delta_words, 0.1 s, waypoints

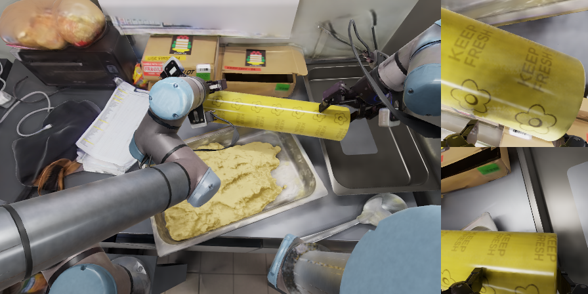R 309 566 371, -33 94 6, 92 33 -20, 88. L -64 566 479, 13 71 69, -97 23 -5, 87. Camera 769, -2 90 44, 100 3 0

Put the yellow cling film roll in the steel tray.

R right 9 up 2 near 20 tipaway 1 cw 4 tipleft 1 close 1 L right 28 up 3 away 2 cw 3 tipright 1 close 1
